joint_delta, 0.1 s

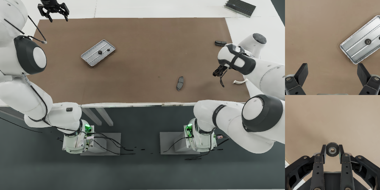R joints -7 -38 -20 -165 -3 132 -76, 313 -511 88, 10 14 -99, 82 -57 0, 30. L joints 2 1 -1 -98 1 98 -1, 563 463 292, -1 3 -100, 9 -100 -3, 87. Camera -238 -21 957, 42 -1 -91, -2 -100 0

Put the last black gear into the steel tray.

R549518545498545530563470 L500500500500500500500501
